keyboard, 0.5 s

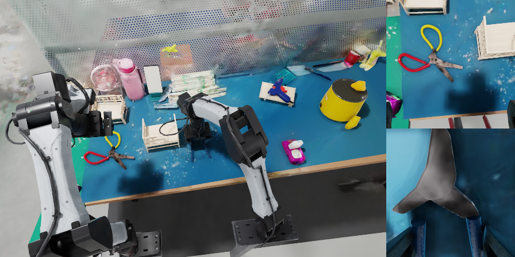R -2 833 501, 1 100 -2, 99 0 14, 60. L -304 542 377, -3 87 48, 100 -1 9, 98. Camera 847, -2 83 56, 100 2 0

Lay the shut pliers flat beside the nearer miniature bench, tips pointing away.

R> r14 z13 L> a21 f44 w22 k9 q11 l2
